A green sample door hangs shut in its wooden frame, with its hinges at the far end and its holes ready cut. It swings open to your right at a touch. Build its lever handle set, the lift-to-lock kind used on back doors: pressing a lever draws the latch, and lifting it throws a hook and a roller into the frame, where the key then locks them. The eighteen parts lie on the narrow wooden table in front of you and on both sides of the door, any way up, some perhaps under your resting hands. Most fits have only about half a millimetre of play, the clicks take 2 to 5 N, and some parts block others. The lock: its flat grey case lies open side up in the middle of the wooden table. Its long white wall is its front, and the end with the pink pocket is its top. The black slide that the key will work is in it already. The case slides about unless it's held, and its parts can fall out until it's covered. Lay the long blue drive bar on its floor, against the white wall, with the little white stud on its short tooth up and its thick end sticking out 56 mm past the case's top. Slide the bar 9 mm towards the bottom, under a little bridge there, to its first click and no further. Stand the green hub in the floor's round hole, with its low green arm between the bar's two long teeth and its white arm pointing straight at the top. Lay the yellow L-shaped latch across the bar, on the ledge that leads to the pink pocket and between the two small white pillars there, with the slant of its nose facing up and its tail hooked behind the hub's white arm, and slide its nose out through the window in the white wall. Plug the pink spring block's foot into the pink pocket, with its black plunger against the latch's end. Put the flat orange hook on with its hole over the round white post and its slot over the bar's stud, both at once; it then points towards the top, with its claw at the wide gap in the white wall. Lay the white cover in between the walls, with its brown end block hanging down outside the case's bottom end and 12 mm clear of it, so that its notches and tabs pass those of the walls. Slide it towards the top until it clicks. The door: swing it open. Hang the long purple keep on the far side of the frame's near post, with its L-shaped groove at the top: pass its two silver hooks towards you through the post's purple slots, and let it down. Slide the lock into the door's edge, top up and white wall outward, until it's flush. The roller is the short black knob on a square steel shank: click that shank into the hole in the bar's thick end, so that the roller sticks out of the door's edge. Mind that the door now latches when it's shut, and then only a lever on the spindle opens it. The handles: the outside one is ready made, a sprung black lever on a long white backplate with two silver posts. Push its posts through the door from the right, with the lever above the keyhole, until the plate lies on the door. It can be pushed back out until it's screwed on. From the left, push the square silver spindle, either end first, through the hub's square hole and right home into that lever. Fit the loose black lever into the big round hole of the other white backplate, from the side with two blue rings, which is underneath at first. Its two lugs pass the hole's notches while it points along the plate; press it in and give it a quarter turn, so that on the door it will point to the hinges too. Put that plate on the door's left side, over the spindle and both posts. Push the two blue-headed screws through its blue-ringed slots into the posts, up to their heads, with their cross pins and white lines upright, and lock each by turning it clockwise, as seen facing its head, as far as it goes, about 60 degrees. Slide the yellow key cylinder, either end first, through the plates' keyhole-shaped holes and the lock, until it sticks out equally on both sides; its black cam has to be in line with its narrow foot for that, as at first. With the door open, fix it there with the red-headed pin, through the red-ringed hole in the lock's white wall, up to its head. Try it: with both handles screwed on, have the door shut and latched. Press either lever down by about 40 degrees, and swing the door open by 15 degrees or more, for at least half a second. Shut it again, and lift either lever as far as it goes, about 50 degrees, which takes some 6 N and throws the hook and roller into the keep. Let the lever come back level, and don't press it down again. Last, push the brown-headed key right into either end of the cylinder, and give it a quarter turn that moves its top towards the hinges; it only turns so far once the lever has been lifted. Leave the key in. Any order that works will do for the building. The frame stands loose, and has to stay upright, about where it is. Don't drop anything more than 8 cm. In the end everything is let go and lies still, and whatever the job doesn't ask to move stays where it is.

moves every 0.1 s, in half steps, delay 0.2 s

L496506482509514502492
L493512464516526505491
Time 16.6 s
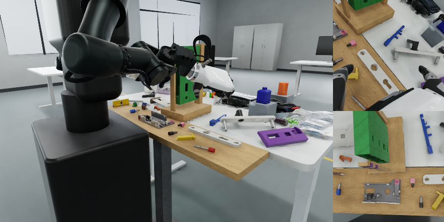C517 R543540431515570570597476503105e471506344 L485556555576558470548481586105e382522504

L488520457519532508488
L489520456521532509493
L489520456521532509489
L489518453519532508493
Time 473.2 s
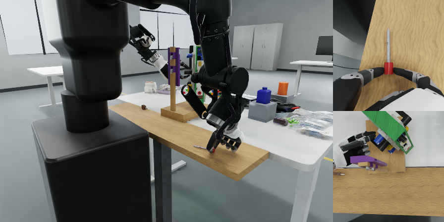C517 R539584408465590528559498580013e524480357 L527532510592501461518587545035e432465542

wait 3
R501470506500502503492
R500442510499506504492
R505442529497516510492
R505458545494524518492
R503464558494524521492
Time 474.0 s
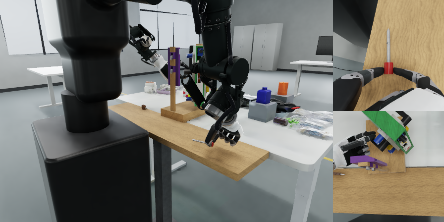C517 R538578410463588528563502578013e524475356 L527532510592501461518587545035e432465542

R503466561492524519492
R503468561491526521492
R500468561494524521492
R497470562494524521492
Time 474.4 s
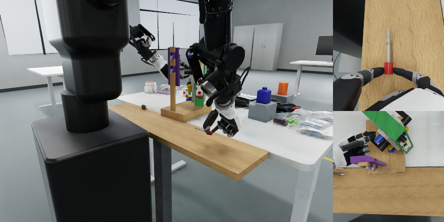C517 R538572420455584530575517564013e526470357 L527532510592501461518587545035e432465542

R497470562493524522492
R496470563494524521492
R496470563494524521492
R493472563494522523492
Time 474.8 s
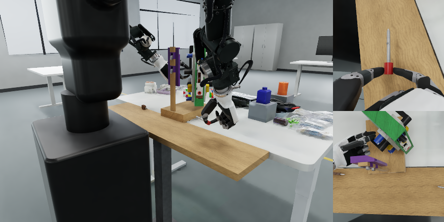C517 R538567431448578535582534546013e528469361 L527532510592501461518587545035e432465542

R496470563494522521492
R497472562492524519492
R497472562494524521492
R499472563494524521492
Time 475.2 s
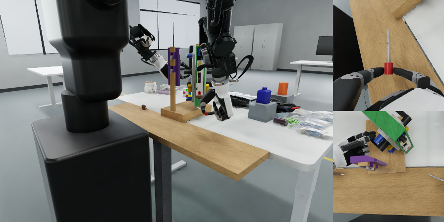C517 R538561442443571541582549528013e531469367 L527532510592501461518587545035e432465542

R500472561493524522492
R497474559492522519492
R499480550494518513492e515480555
R497482543496514512492e512474550
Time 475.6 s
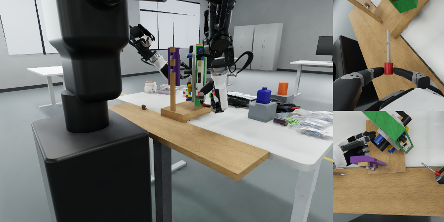C517 R537556453441565548577564509013e534470375 L527532510592501461518587545035e432465542

R507478536500506503492
R503488528502502501492
R500496520
R500496523e505478532
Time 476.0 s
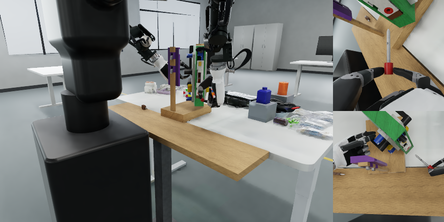C517 R537554460440561552572569500013e536467384 L527532510592501461518587545035e432465542

R501496518499502502492e504472534
R506486525
R504490521
R499498514
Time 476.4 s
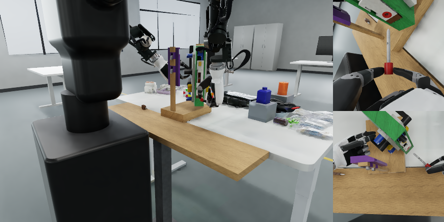C517 R537554463440561552571570499013e537465388 L527532510592501461518587545035e432465542

R499498514500502503492e501478528
R497498510e501470528
R503488515
R503492510
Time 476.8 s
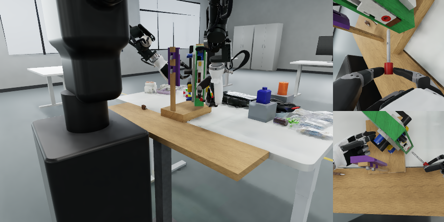C517 R537554464440560553570572497013e537463391 L527532510592501461518587545035e432465542

hold
hold
hold
hold
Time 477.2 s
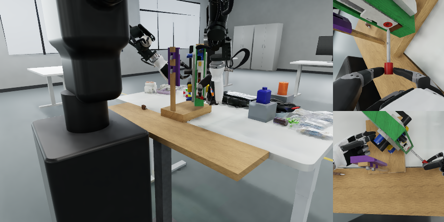C517 R537553466440560553570571498013e537460394 L527532510592501461518587545035e432465542

Re498476519
Re493454541
R503488512e489446553
R503490510e484446559
R504490511e483452558
R506486515505500497492
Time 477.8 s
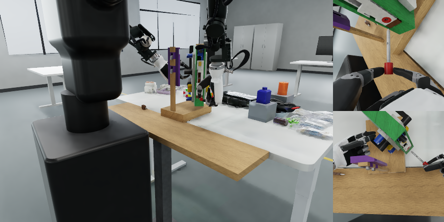C517 R537554464440561552570572497013e536455400 L527532510592501461518587545036e432465542

R511490509
R511496499
R508498496
R507500498
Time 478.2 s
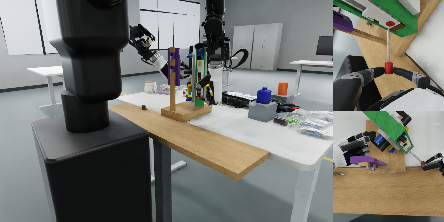C517 R536553466440560552570571499013e534451404 L527532510592501461518587545036e432465542

R502502497
R502500497
R502500497
hold
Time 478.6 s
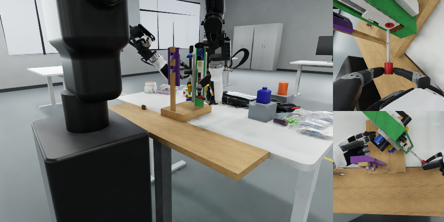C517 R537553466440560553571571499013e534449406 L527532511592501461518587545036e432465542

hold
hold
hold
R500500503
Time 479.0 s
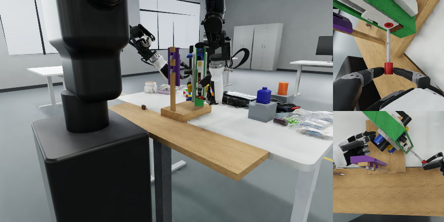C517 R537553466440560553571571499013e534449406 L527532511592501461518587545036e432465542

R501500508
R503500512498500499492
R501498508
R501498506
R502500507
R502500507
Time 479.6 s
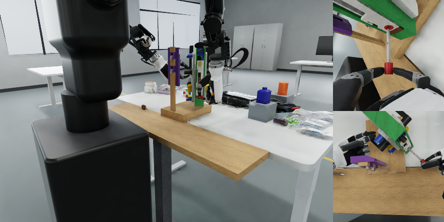C517 R537553468440561552571571499013e533449408 L527532511592501461518587545036e432465542

R502500507
R501500506
R499500507
R499500504
